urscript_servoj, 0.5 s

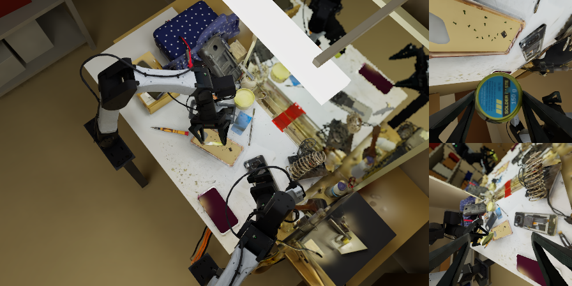R joints 15 61 49 -26 -22 43, 299 -162 223, 61 55 -57, -2 -71 -71, 98. L joints -24 108 78 -59 46 -58, 268 56 115, -28 -66 -70, 61 -68 40, 76. Camera 22 -255 1338, 19 24 -95, 79 -62 0
servoj([0.2691, 1.0693, 0.8593, -0.4485, -0.3809, 0.7554]) # right
rq_move(0) # right
servoj([-0.4244, 1.8835, 1.3646, -1.0247, 0.7962, -1.0201]) # left
rq_move(59) # left

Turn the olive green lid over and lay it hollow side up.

servoj([0.4634, 1.1270, 0.5855, 0.0855, -0.3287, 1.1563]) # right
servoj([-0.3762, 2.0178, 1.5115, -1.0760, 1.0057, -1.2088]) # left
rq_move(77) # left
